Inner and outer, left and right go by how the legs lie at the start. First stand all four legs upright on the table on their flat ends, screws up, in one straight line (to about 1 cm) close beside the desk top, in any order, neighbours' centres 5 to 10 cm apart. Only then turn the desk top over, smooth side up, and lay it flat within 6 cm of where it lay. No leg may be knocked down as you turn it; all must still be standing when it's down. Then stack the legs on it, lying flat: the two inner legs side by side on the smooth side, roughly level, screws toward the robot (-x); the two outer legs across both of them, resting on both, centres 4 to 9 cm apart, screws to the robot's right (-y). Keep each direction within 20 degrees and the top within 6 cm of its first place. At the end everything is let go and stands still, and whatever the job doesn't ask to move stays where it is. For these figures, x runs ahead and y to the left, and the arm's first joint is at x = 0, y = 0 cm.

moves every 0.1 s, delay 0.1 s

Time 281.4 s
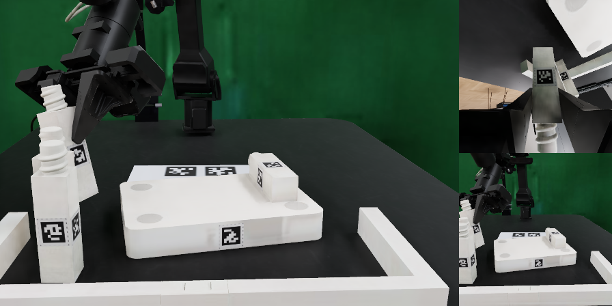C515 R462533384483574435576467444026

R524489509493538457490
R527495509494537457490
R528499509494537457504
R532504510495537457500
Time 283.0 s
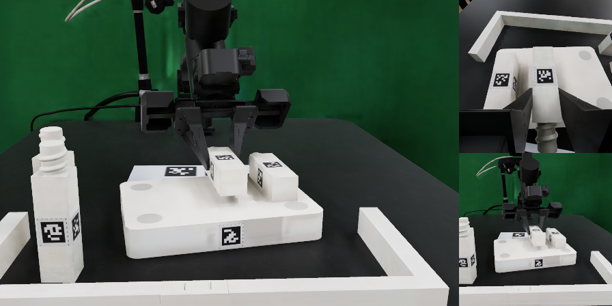C515 R504545395514570430402499479026

hold
hold
R500499500500500500490
R500501500
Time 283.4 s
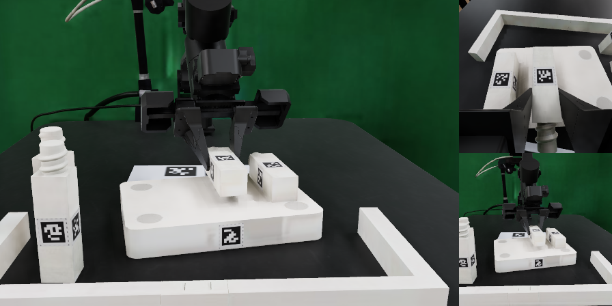C515 R504545395514570430402499479026

R500503500500500500504
R500505501
R500508501
R500506500501500500490
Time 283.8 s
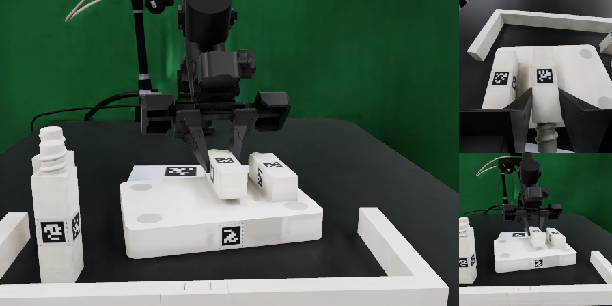C515 R504547395514570430402499479026

R500504500
R500502500500500500516
R500501501500500500517
R500501501500500500512
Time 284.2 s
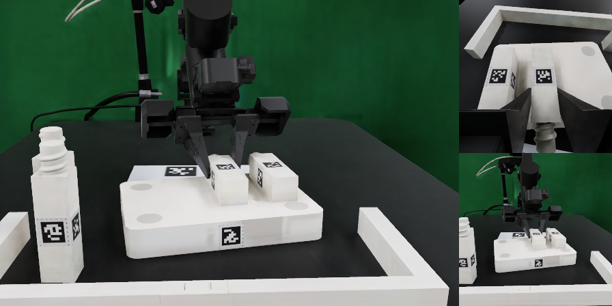C515 R504548395514570430402499479046

hold
hold
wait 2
R500496502
R499490504
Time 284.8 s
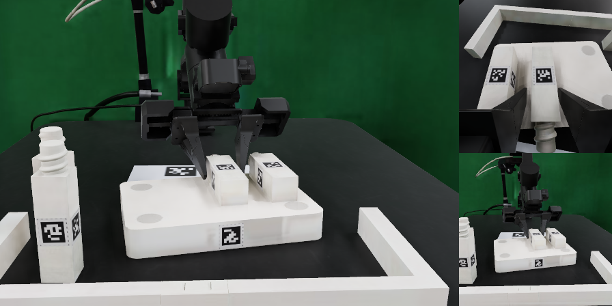C515 R504547395514570430402499479042

R492482505497502499500
R486476505494503498500
R469478495486507497500
R455481484480510495500
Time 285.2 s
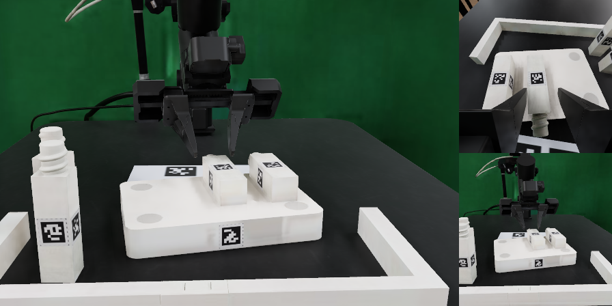C515 R498540396512564424401500484042

R443489475475511496514
R438496471472511498514
R441504472473510500506
R446508474475508501500
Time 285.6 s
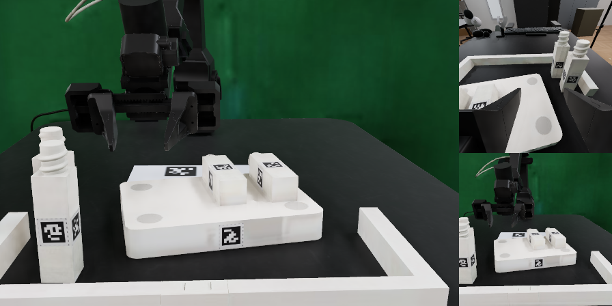C515 R474538385500531405400501500055

R463509482483504502500
R476506489489502502500
R491502494495501501500
R497501498
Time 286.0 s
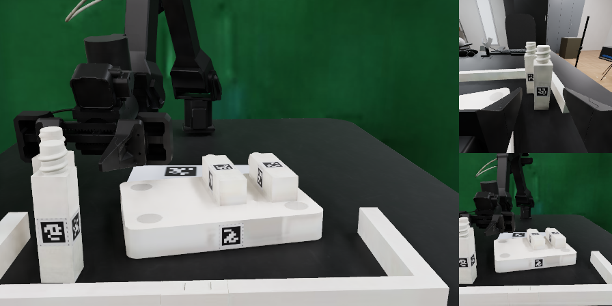C515 R463541379496514401400499504055

hold
hold
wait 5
R500500496
R500500492
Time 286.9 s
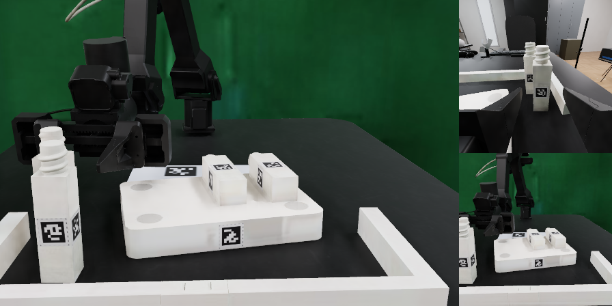C515 R463541379496514401400500504055

R499500484
R499501478
R499501478
R498501480
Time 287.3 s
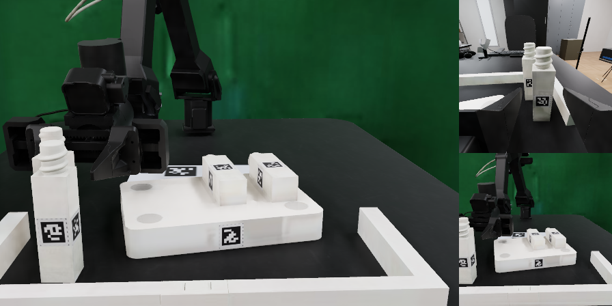C515 R463541371496514401400500504055

R499501487
R500501492
R499500497499500500464
R500499499499500500464
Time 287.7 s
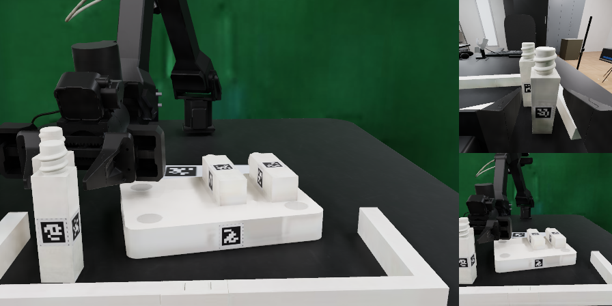C515 R463542367496514401400500504042

R500500500500500500477
R499501500500500500493
R500500500500500500493
R500500500500500500493
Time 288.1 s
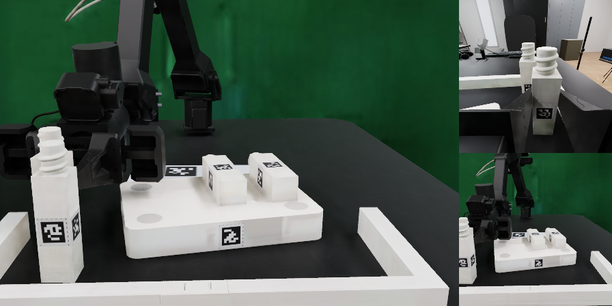C515 R463542368496513401400500504026

hold
R500495500
R501490500500501499490
R504480502506502491490
R507473504512504483504
R516472508522508471500
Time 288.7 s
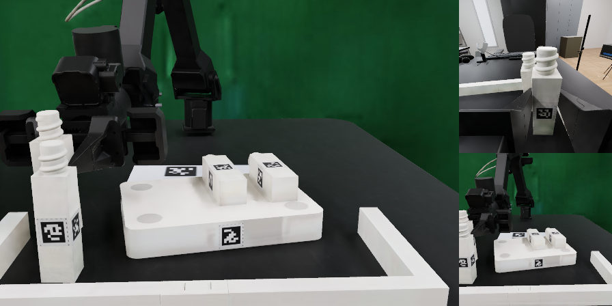C515 R464535368495522403401511507026

R523474510529511464500
R533482514535515461490
R539489516537518461490
R548499518539521465490
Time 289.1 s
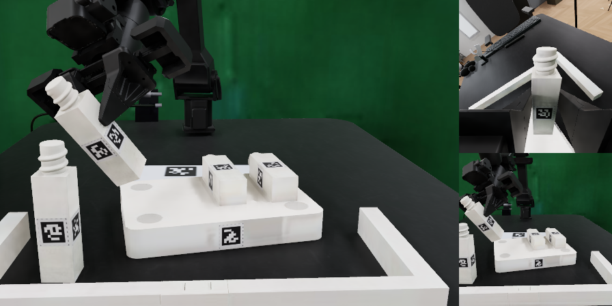C515 R476527373498565424421546541026

R553505519540523467504
R557514520542525473500
R559517521542526477500
R548520518535523485490
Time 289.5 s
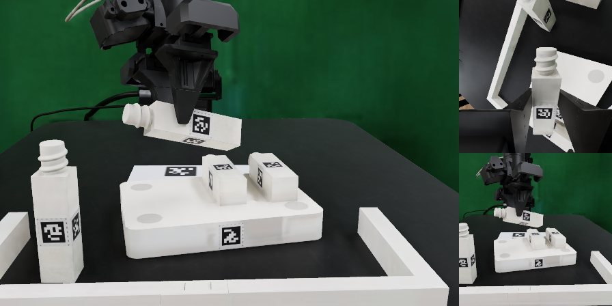C515 R498531381510595470461531587026

R539520513527518491490
R520515506515510496490
R509510503506504499504
R502504500
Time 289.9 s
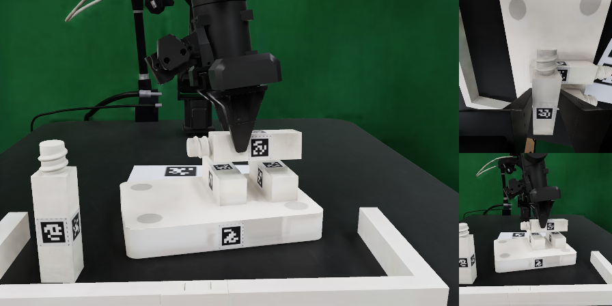C515 R508537385514599492478510597026

hold
R500500500500500500490
hold
hold
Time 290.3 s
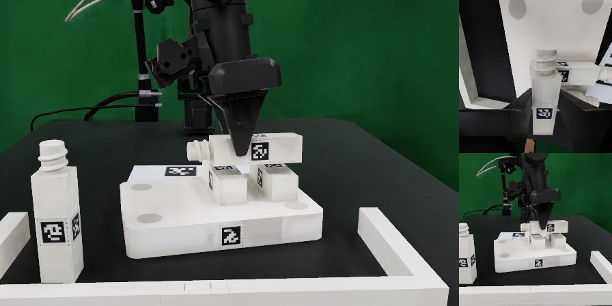C515 R508538385514599493478510597026

R500500500500500500504
hold
R500501500
R500503500500500500490
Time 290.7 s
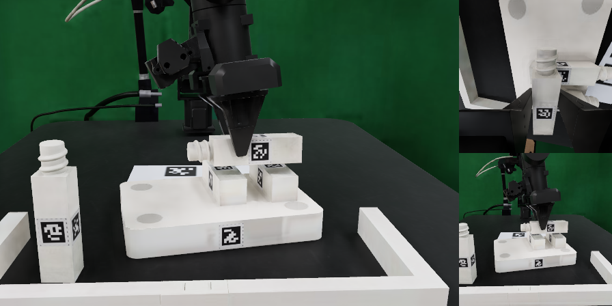C515 R508538385514599493478510597026

R500505500
R500507499
R500505499499500500504
R500503499
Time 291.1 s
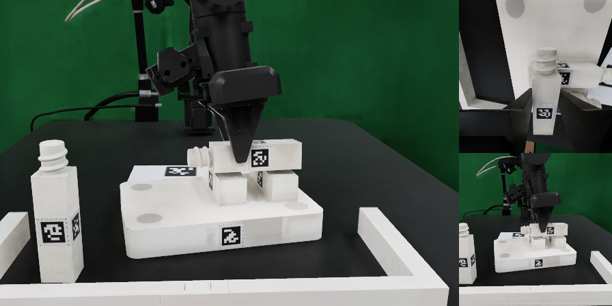C515 R508540385514599493478510597026

R500501500500500500517
R500501501501500500516
R500500500500500500510
hold
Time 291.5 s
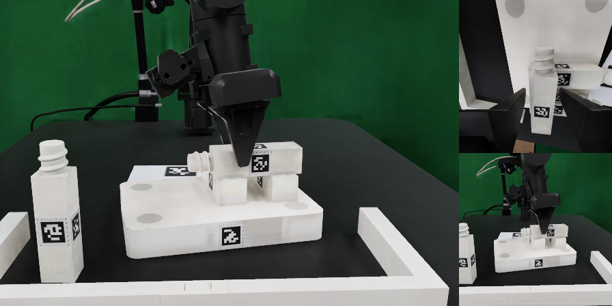C515 R508540385514599493478510597040

hold
hold
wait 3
R500496500
R499491501498500500500
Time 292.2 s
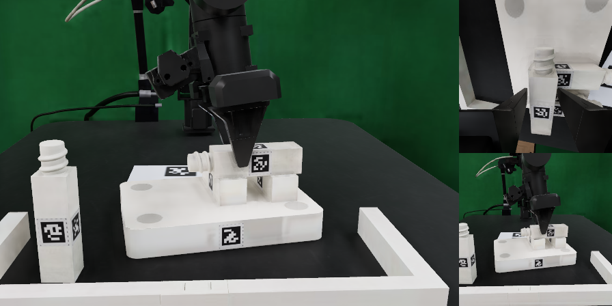C515 R508540385514599492478511597041

R495483501494498500500
R491477501491496500500
R477481498482488503500
R467488495474480506500
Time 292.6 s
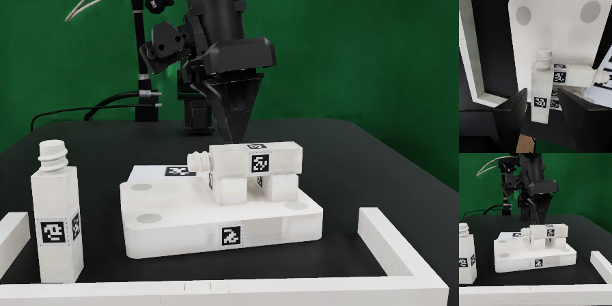C515 R504532385514597480472523593041

R455499490467473514500
R451504488463470519500
R452507485463471526515
R455508484464473531515
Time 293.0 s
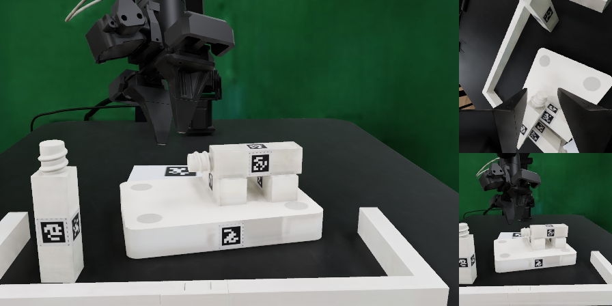C515 R485534380510580441432549555051

R462508479465477535505
R464510478465480537500
R473509476468484536500
R479510476472487535500
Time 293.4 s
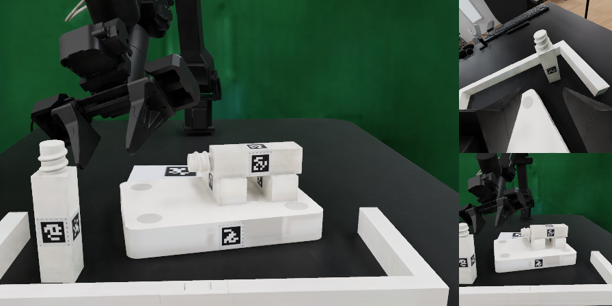C515 R471538371501546411403523510055

R488507481481493525500
R492505488488496516500
R497500494494498506500
R499500498498499502500
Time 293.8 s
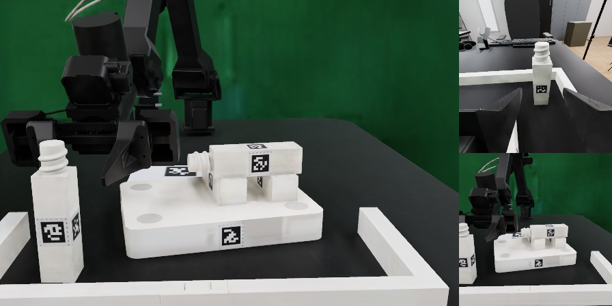C515 R468540366500528404400499500055

hold
hold
hold
R501500496
R500501493
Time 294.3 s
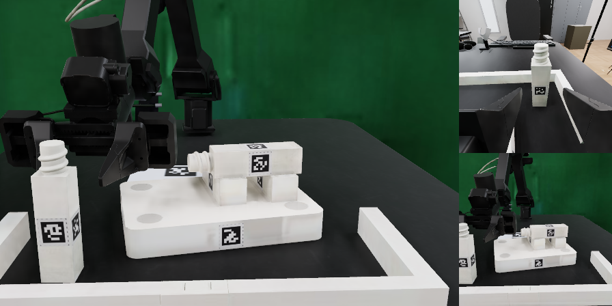C515 R467540365500527404400499500055

R500502485
R500503478
R500502477
R500502480
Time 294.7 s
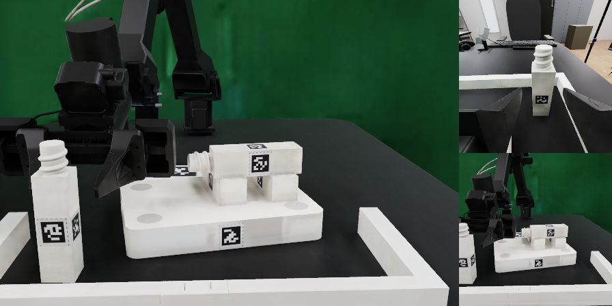C515 R468541358500527404400499500055

R500502487
R501501493
R500501498499500500463
R500501499500500500464
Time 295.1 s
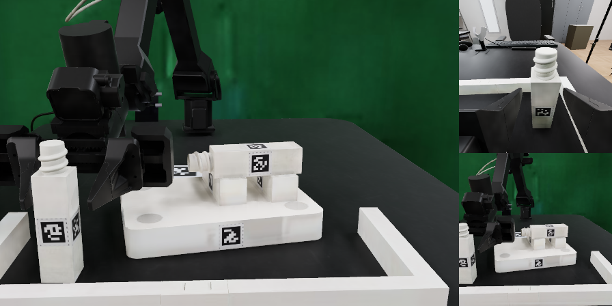C515 R468542354500527404400499500042

R500501500500500500478
R500500500500500500493
R500501500500500500494
R500500500500500500494
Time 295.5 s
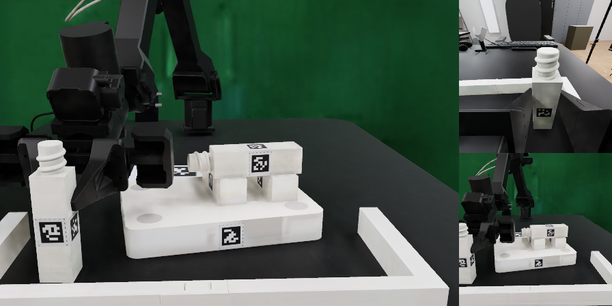C515 R468542354500527404400499500026

R500496500
R500492500
R500481506506502494490
R500471512511503490490
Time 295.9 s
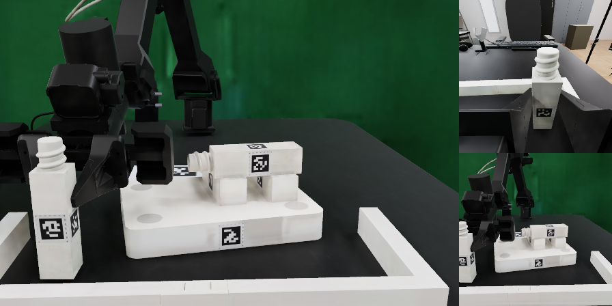C515 R468539355500530405400501500026

R503464524521507481490
R506464533530509475504
R515471541536513470500
R523478544537515469500
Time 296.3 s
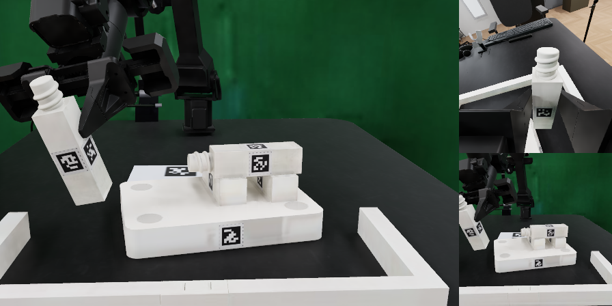C515 R470525367503563422406529519026

R533490545538518470500
R539497544539521471490
R545509541539524475490
R548516540539527478504
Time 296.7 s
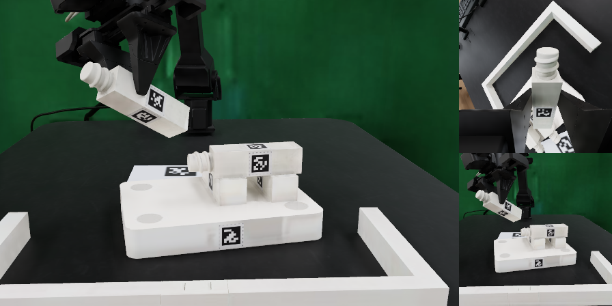C515 R485523384516591462433538563026

R547525535537529483500
R545529531535530487500
R534529522528525493500
R525526515521519497490
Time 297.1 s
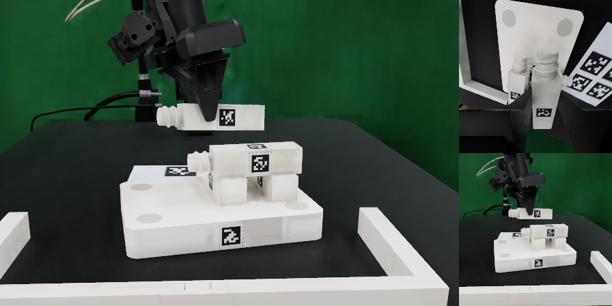C515 R502533397525597500471508595026

R513517508510509499490
R505510503504504500504
R500503500
hold
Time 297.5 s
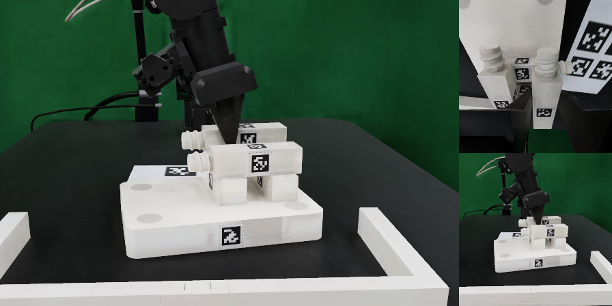C515 R505538399525597507478499598026

hold
R500500500500500500490
hold
R500500500500500500504
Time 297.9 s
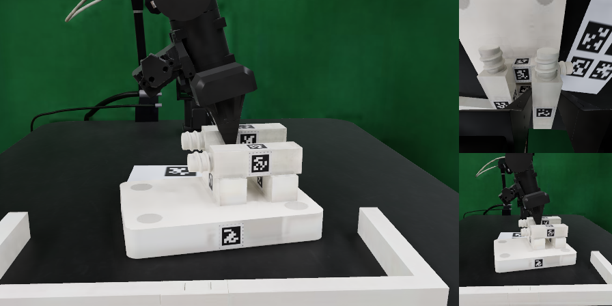C515 R505538399525597507478499598026

R500502500
R500503500
R500505500
R500507500500500500490
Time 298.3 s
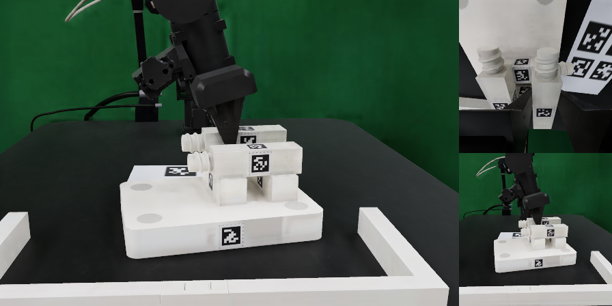C515 R505539399525597507478499598026

R500506500
R500504501500500500504
R500502500500500500517
R500501500500500500517
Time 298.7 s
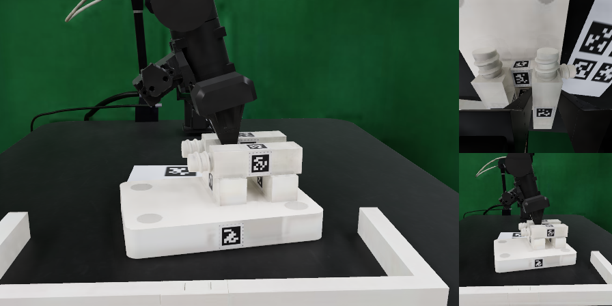C515 R505541399525597506478499598032

R500501500500500500510
hold
hold
hold
